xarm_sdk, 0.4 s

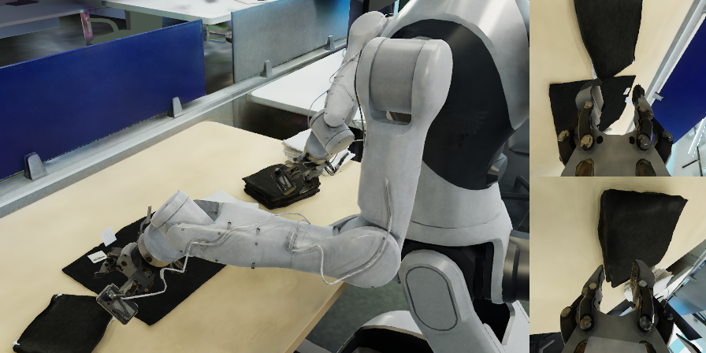R 374 -69 57, 48 -15 -86, 82 -26 50, 46. L 437 536 93, 66 27 -70, 65 27 71, 50. Camera -241 953 740, 51 -71 -48, -82 -58 -1
right.set_servo_cartesian([373.9, -69.1, 57.3, 149.7, 0.0, 72.4])
right.set_gripper_position(326)
left.set_servo_cartesian([437.1, 535.9, 93.4, 134.8, 0.3, 112.2])
left.set_gripper_position(352)

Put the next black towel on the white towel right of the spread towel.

right.set_servo_cartesian([371.2, -67.8, 46.4, 150.4, 0.0, 73.0])
right.set_gripper_position(329)
left.set_servo_cartesian([437.3, 535.9, 93.5, 134.8, 0.2, 112.2])
left.set_gripper_position(355)
